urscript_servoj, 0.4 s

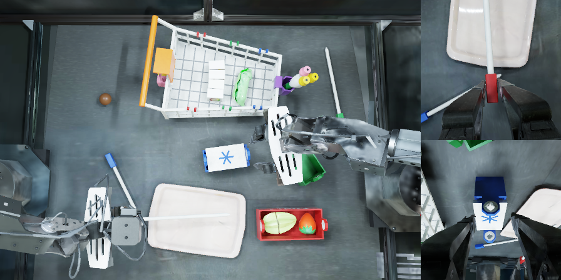R joints -18 -5 35 12 41 147, 75 -108 104, -4 34 -94, -99 -16 -1, 41. L joints -21 -14 52 27 27 -46, -69 164 83, 3 -48 -88, -100 -5 -1, 13. Camera 0 1 862, 14 -1 -99, 0 -100 1
servoj([-0.3067, -0.0798, 0.6122, 0.2038, 0.7081, 2.5622]) # right
rq_move(84) # right
servoj([-0.3601, -0.2388, 0.9112, 0.4797, 0.4729, -0.7984]) # left
rq_move(202) # left

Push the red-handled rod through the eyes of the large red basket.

servoj([-0.2224, -0.1832, 0.6457, 0.0950, 0.8442, 2.5447]) # right
rq_move(116) # right
servoj([-0.3556, -0.0677, 0.7746, 0.5222, 0.4017, -0.8238]) # left
rq_move(255) # left
